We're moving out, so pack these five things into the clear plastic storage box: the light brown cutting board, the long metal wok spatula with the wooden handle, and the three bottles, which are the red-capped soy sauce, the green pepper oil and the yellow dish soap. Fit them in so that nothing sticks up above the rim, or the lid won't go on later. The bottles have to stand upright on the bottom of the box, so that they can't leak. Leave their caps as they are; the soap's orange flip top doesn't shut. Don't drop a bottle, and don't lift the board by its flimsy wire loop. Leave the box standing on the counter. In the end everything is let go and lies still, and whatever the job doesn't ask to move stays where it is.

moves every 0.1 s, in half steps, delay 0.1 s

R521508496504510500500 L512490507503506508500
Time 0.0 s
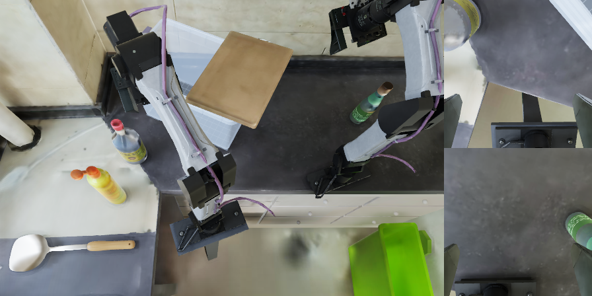C564 R589648401481585549593499537087 L459648353480586546594505532087

R542518493508520501500 L526480517508510518500
R565526483513532501490 L539472527513516527493
R577524475517538500490 L546460525517518533493
R562518475513534501494 L534462512514510529500
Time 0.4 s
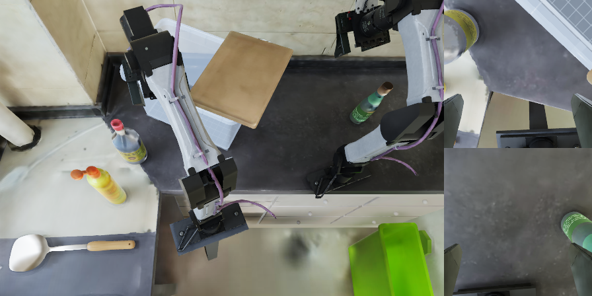C564 R595652401486583554596498528081 L464648357478584550596511524083

R562522475511536500493 L533464514516510530495
R566530481513538501493 L535470521516510535495
R560528481511534500500 L532476517512508529500
R561528477513536501494 L533476515514508529495
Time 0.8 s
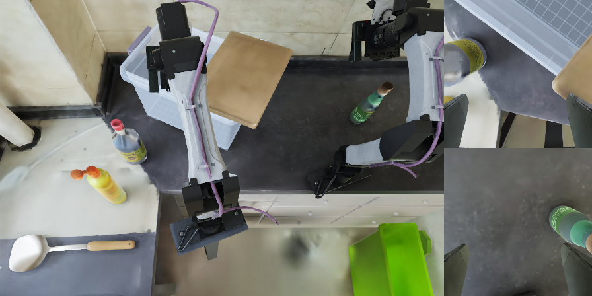C564 R606657398496578562599497510071 L473645361472576559596525514076

R565532477515538500494 L533474520517510533495
R555530477511534500500 L529474514515508528500
R555530475513536501500 L532474513515508532495
R564534476515538500500 L536474519518510535495
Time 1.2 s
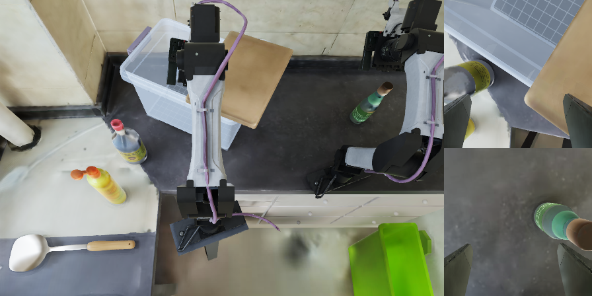C564 R615662395508573568600497493066 L481644365468568566593537507071

R555532475511534500500 L531476515516508530500
R554532472513534501500 L530476512515508532495
R560536475514538502500 L539472516520510536495
R547530476512532503500 L530474510516508530500
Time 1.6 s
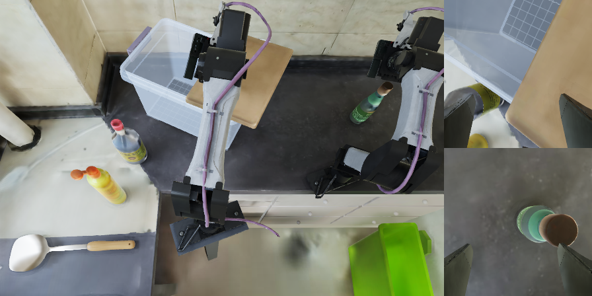C564 R625667392521567571597497475066 L490644370465558574586550502064

R539528477510528502500 L534474507516508535495
R542526481513528501500 L542470513519510538495
R533522483510524502500 L534476507515508532500
R515512489505514504500 L533476505514506534495
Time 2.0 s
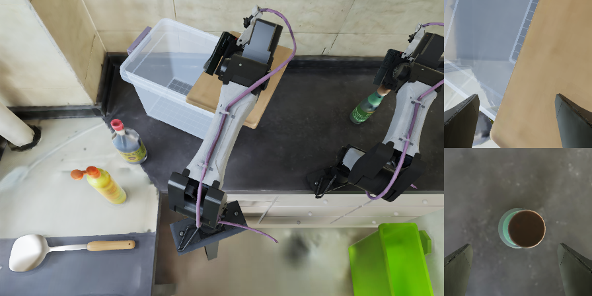C564 R633672389532562571592499461066 L500643373465546581578563498059

R504504495503508503500 L544476509515508536495
R503500497502506501500 L540480508513508531500
R503500497 L543484505512506535494
R503500497 L552486506512506539494
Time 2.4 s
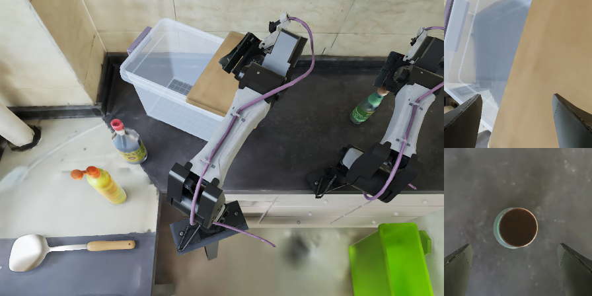C564 R633673388533562571591500458066 L509641375466534587568573498053

R503500497 L550486503509506536500
R503500497 L551486497508506538500
L557480493511506537500
L556480490512508535500
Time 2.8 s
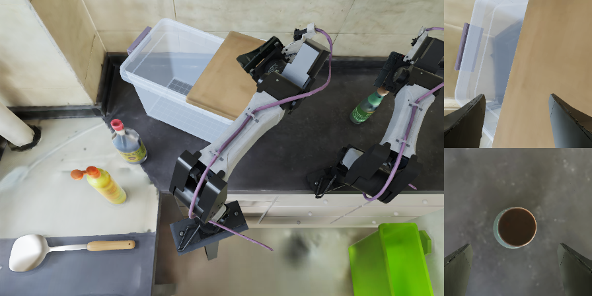C564 R634673388534562571590500457066 L520641376468523592556583499049

L556486484508506538500
L559486477508508540500
L562488475508508538500
L561496471505508541500
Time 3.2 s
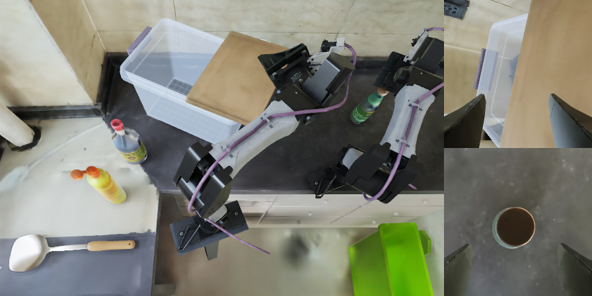C564 R634673388534562571590500456066 L533640374473512596543590501049

L562506469504506545500
L550510473501504539500
L540524475499504540500
L535534478499504539500
